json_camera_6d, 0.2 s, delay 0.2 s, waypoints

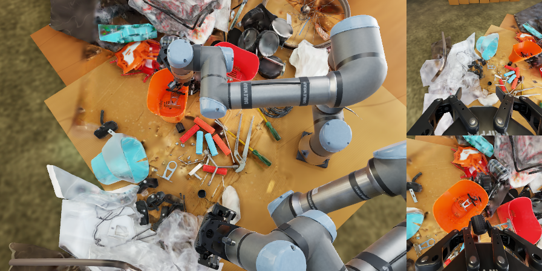R -75 -217 1067, -3 6 100, 73 -68 6, 41. L 1 261 734, -46 12 88, 36 -88 30, 88. Camera 1213, 0 -31 -95
{"right": {"position": [-0.075, -0.217, 1.067], "rotation": [-0.683, -0.730, 0.026, 0.730, -0.681, 0.059], "gripper": 0.041}, "left": {"position": [0.001, 0.261, 0.734], "rotation": [-0.812, -0.458, -0.362, 0.362, -0.881, 0.303], "gripper": 0.088}}

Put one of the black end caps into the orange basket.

{"right": {"position": [-0.098, -0.215, 1.102], "rotation": [-0.689, -0.724, 0.028, 0.724, -0.687, 0.058], "gripper": 0.001}, "left": {"position": [0.001, 0.261, 0.734], "rotation": [-0.812, -0.458, -0.362, 0.362, -0.881, 0.303], "gripper": 0.088}}
